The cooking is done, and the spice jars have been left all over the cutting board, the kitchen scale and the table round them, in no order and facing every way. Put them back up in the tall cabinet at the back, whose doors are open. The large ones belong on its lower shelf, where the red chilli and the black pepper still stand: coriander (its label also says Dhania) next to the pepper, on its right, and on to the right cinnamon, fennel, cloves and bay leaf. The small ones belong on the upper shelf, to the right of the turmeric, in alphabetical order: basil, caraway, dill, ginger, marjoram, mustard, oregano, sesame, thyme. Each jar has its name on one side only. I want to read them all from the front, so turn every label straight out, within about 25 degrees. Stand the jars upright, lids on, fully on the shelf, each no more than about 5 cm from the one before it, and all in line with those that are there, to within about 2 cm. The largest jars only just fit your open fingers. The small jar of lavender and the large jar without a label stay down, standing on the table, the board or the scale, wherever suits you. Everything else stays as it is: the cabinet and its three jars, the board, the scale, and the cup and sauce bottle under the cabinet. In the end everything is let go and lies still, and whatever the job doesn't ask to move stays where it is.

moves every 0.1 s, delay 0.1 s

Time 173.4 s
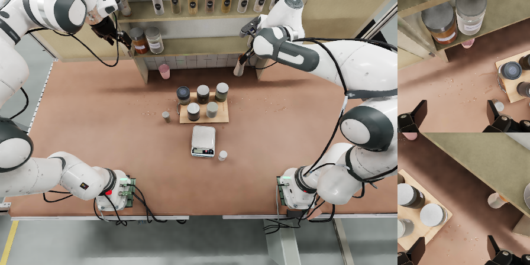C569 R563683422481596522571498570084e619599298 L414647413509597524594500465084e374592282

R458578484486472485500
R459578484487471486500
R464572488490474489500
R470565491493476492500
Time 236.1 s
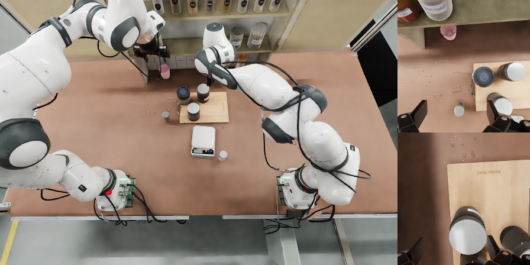C569 R519714419499600503506503400084e583632315 L453663403502598522600498497084e385594289

R570471484497449497500 L548532503509479503500
R572472483498444496500 L551534504513476504500
R582471486500436495500 L560542500519474506500
R589467489502433494500 L571550496521474507500
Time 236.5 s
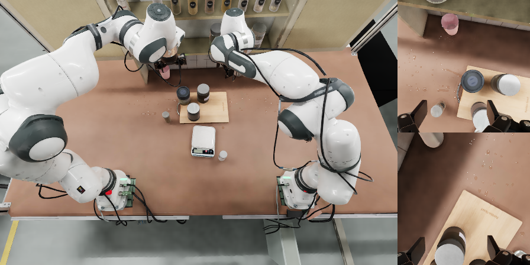C569 R538703421500600502557502418084e593620313 L469675402493596527597501523084e395597295

R591467489505434494500 L575555496524478509500
R590469488508435494500 L575558499526480510500
R586473485511439495500 L571559502528487513500
R582477483512442497500 L568559503530493515500
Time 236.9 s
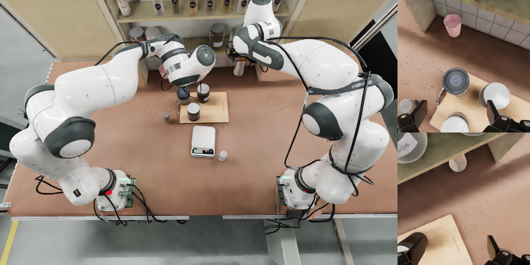C569 R564691426502599511595501470084e607608308 L489693397476587544589501546084e411606300

R580481481513447499500 L565559505533497517500e581571509
R580483481514450500500 L563559506535499518500e583586502
R576488481513464501500 L554554509532500517500
R570492481511476501500 L546549510530501515500
